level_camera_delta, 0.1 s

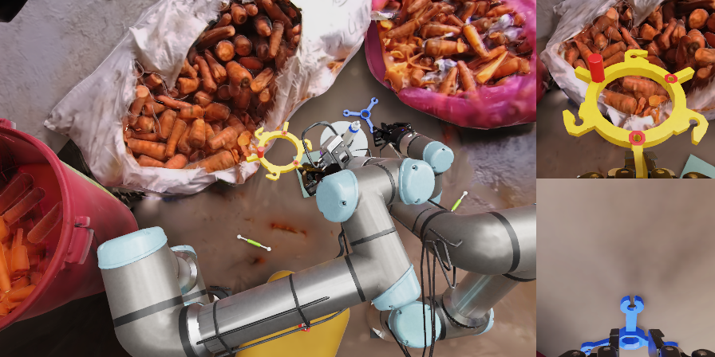R 382 1208 472, -26 77 58, -91 0 -41, 28. L 90 857 230, -50 82 29, 67 16 72, 10. Camera 1265, 0 97 24, 100 0 0

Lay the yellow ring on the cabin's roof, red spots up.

R500500500500500500501 L574420519511548489490
